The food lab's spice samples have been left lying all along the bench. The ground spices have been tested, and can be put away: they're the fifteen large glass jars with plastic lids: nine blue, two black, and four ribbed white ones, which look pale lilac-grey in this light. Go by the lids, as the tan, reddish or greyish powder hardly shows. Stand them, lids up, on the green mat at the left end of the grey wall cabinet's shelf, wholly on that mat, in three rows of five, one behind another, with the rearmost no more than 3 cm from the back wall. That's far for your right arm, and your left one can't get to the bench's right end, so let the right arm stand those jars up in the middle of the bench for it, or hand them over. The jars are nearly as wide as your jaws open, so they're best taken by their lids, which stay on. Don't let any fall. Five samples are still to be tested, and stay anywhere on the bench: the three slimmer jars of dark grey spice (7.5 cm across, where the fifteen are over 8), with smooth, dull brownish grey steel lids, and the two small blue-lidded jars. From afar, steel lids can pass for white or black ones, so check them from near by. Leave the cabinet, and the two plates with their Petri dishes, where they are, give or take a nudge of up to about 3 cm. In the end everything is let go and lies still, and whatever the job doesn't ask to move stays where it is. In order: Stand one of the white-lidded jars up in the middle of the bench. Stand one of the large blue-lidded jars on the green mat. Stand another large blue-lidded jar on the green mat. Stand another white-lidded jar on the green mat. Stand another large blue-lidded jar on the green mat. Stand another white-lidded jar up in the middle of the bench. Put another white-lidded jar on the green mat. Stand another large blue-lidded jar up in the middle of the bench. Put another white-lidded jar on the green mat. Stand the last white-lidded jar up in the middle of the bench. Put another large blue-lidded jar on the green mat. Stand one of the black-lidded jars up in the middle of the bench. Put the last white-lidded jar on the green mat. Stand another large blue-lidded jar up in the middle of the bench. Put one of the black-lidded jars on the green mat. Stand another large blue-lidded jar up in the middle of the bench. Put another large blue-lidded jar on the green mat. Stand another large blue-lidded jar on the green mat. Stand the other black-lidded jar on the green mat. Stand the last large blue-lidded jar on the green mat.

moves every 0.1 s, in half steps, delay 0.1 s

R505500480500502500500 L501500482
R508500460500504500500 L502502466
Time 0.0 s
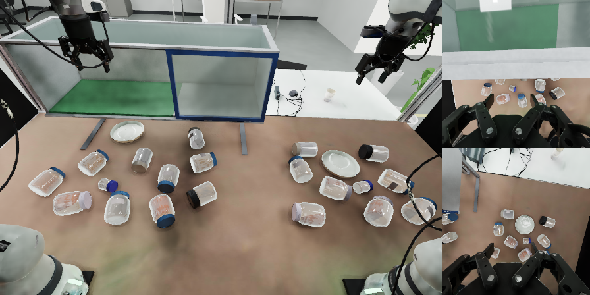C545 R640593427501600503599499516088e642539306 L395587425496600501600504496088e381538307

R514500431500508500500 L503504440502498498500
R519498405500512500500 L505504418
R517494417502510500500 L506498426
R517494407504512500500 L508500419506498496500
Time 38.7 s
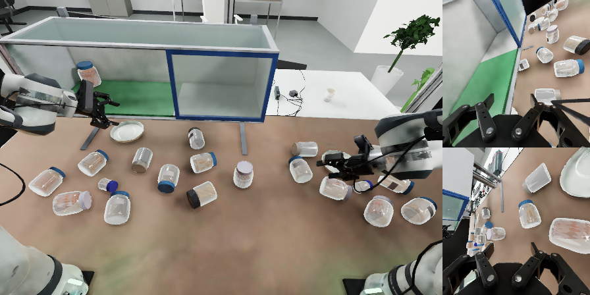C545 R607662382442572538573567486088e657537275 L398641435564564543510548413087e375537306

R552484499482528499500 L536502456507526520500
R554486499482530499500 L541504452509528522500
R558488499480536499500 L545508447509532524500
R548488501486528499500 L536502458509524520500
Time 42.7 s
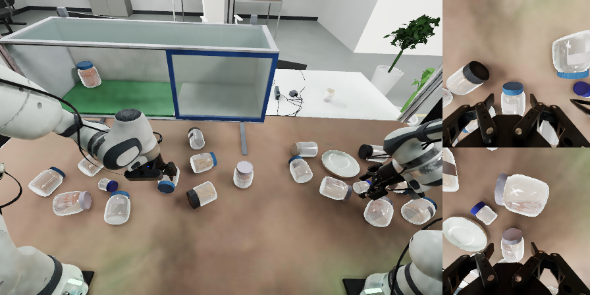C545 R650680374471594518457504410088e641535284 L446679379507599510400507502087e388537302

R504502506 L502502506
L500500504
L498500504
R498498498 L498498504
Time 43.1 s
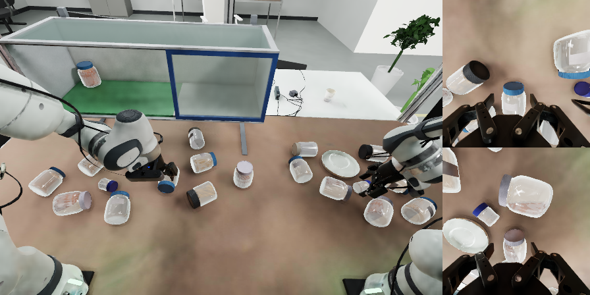C545 R651681375471594517457503410088e642535287 L446680379507599510400507502087e388537303

R498496498 L498498504
R498496498 L498498504
R500496498 L498498504
R500496498 L498498504
R500496498 L498498504
R500496498
R500496498
R500496498
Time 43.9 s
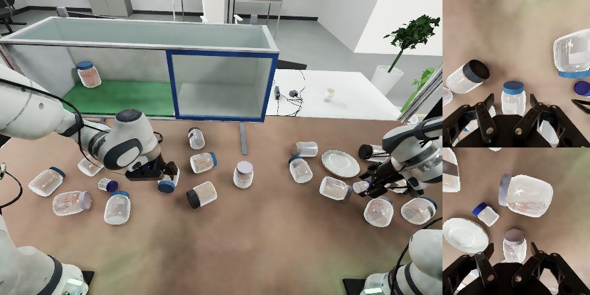C545 R651681375471594517458503409088e642535287 L446679379507599511400507502087e388537303

R500496498
R500496498
R500496498
R500496498
R500498498
R500498496
R500500496
R500500496
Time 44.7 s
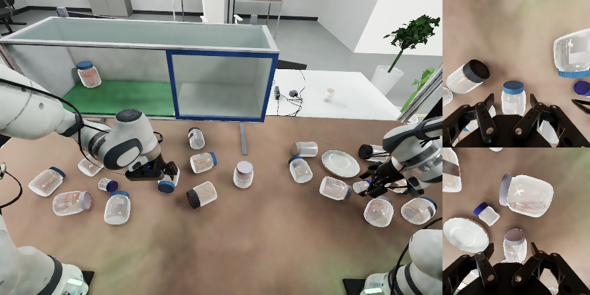C545 R651680375471594517458503410088e642535286 L446679379507599511400507502087e388537303

hold
hold
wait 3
L502524502
L504550504
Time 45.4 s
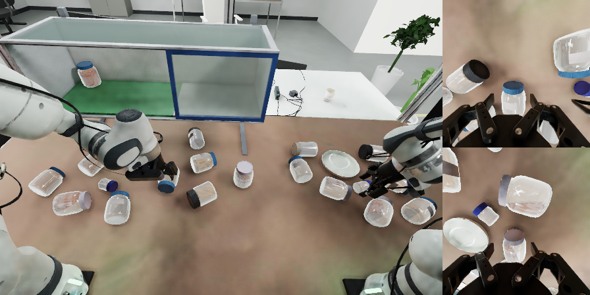C545 R651680375471594517458503410088e641535286 L446680379507599510400507502087e389538304

L508570508
L513580511
L513574513
L513562513
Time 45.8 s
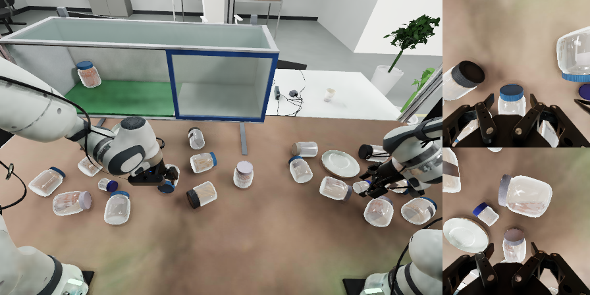C545 R651680375471594517458503410088e641535286 L446690379505599509400505502087e394540309

L513548513
L511534511
L511526509
L508514508
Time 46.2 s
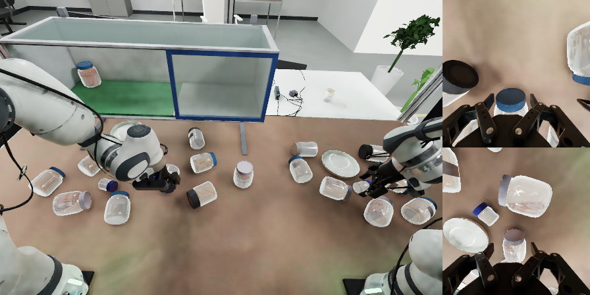C545 R651680375471594517458503410088e641535286 L446697380505599509400504503087e400543315

L506512508
L506512508
L506516508
L506512508e501508518
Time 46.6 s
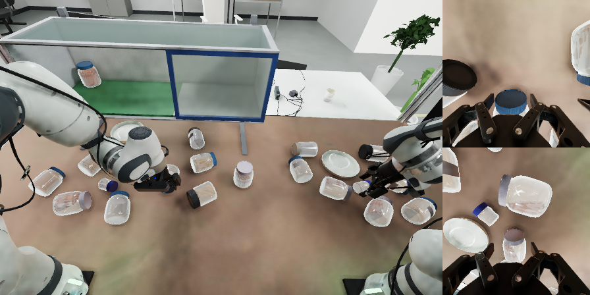C545 R651680375471594517458503410088e641535286 L447698380505599509400505503087e401544317

L506512508e499508518
L504510508
L503506510
L502504508
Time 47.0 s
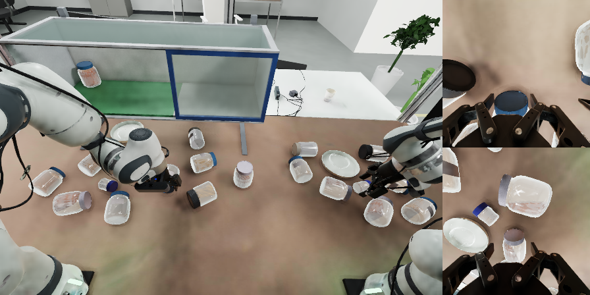C545 R651680375471594517458503410088e641535286 L447700381506599508400506503087e401545319

L504502506
L504500504
L504500504
L504500506
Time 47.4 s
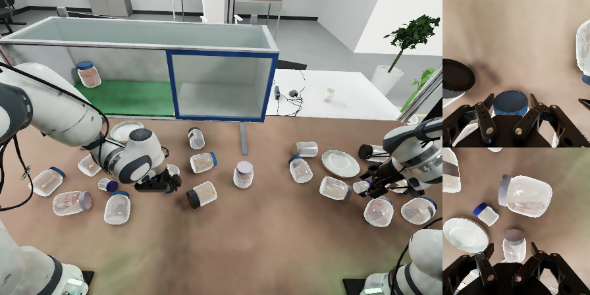C545 R651680375471594517458503410088e641535286 L447700381506599509400506503087e402545319

hold
hold
hold
L498500496
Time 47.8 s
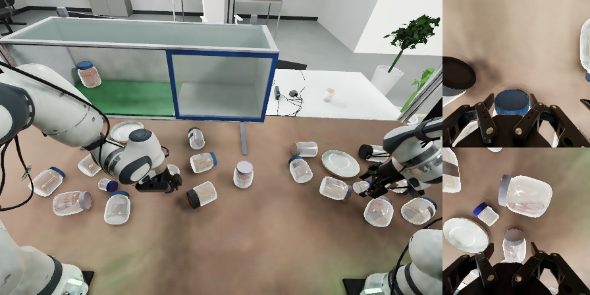C545 R651680375471594517458503410088e641535286 L448701382507599510400507502087e402546320

L498498496
L498498496
L496498496
L498498496
L498498496
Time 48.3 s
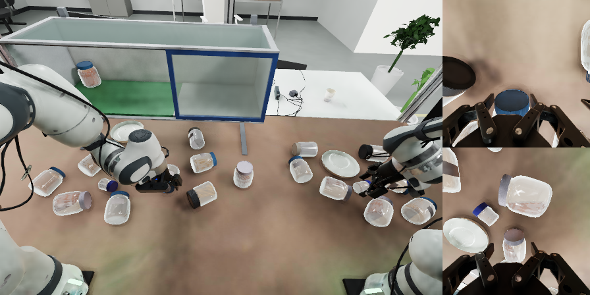C545 R651680375471594517458503410088e641535286 L448701381507599510400507502087e402546320

hold
hold
L500496500
L500496500
L500496500
L500496500
L500496500
L500496500
L500496500
L500496500
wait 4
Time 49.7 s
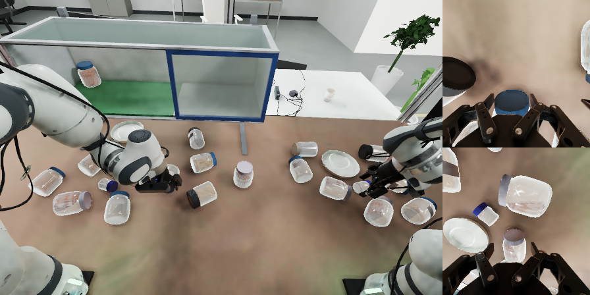C545 R651680375471594517458503410088e641535286 L448701382507599510400507502087e402546319

L498500498498502500474
L498500498498502500474
L498500498498502500475
L498500498498502500489
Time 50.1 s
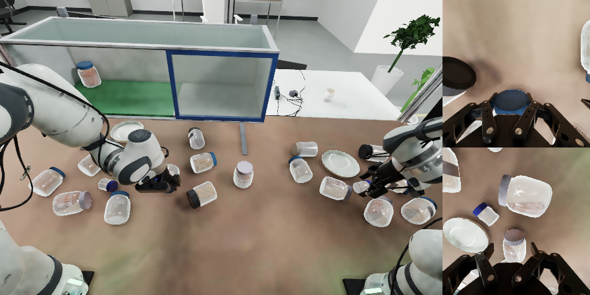C545 R651680375471594517458503410088e641535286 L448701381507599510400507502073e402545319

L498500498498502500489
L498500498498502500489
hold
hold
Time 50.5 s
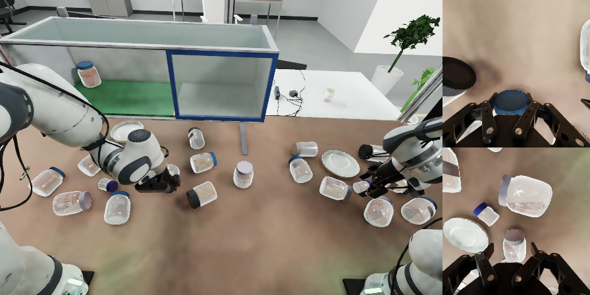C545 R651680375471594517458503410088e641535286 L448700381507599510400507503073e401545319

hold
hold
hold
hold
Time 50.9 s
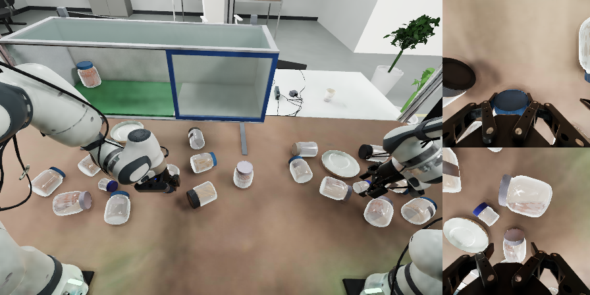C545 R651680375471594517458503410088e641535286 L447700381507599510400507503073e401545319

hold
hold
hold
hold
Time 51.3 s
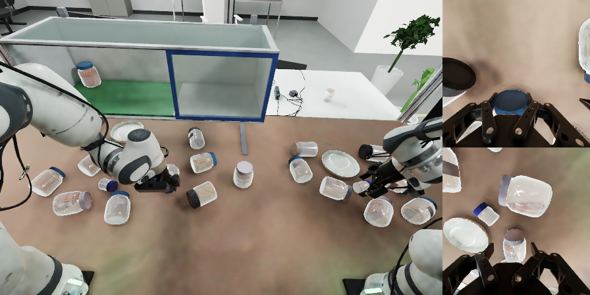C545 R651680375471594517458503410088e641535286 L447700381507599509400507503073e401545319

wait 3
L500490500
L500480500498498500490
L500458496492492500490
L502438498488488499490
L504424502482482495490
L504416506480478493490
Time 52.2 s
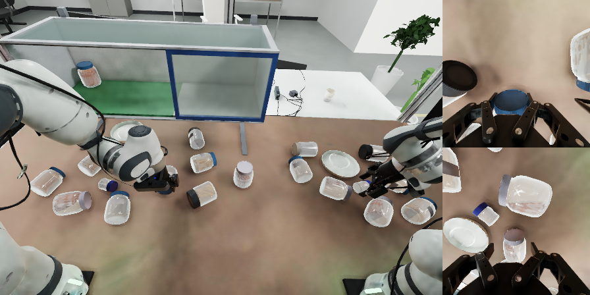C545 R651680375471594517458503410088e641535286 L446696378506600501400506496073e398543316

L502418506475472489490
L502424506471468490490
L502434506469466486490
L502442508467466486490
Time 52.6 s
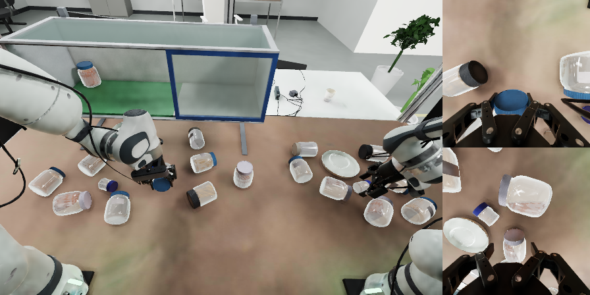C545 R651680375471594517458503410088e641535286 L446686375512598485403509479073e393540311

L503448510467466484490
L499452510469466484490
L497452512471464482490
L495450512471462480490
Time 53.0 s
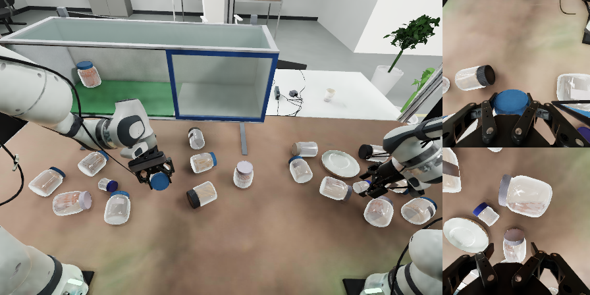C545 R651680375471594517458503410088e641535286 L447679372525592469409511461073e390539310

L491442513475460477490
L489436515477460475490
L485428515480458473490
L481422513482458473490
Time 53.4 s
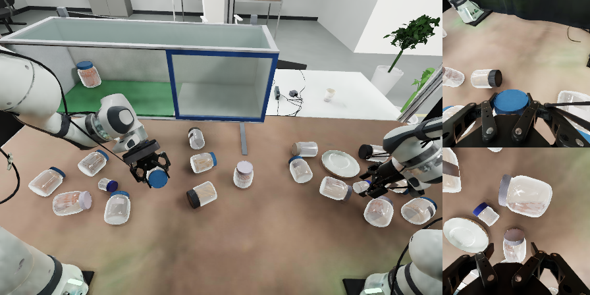C545 R651680375471594517458503410088e641535286 L447671371544582462420515442073e387539309

L476416509488456473490
L472410506492454472490
L468400504498452472490
L466390502503452474490
